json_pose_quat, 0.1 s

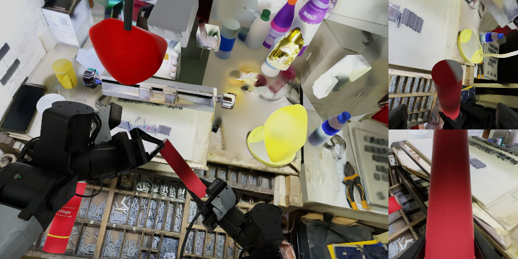R 334 12 128, 50 83 -26, 87 -48 13, 35. L 345 143 231, 62 -54 -58, 21 -60 78, 75. Camera 143 50 732, 50 2 -87, 26 -96 13
{"right": {"position": [0.334, 0.012, 0.128], "rotation": [0.263, -0.663, -0.436, -0.548], "gripper": 0.035}, "left": {"position": [0.345, 0.143, 0.231], "rotation": [0.383, 0.856, 0.234, 0.255], "gripper": 0.075}}

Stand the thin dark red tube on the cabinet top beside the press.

{"right": {"position": [0.335, 0.012, 0.134], "rotation": [0.262, -0.658, -0.435, -0.556], "gripper": 0.025}, "left": {"gripper": 0.074}}
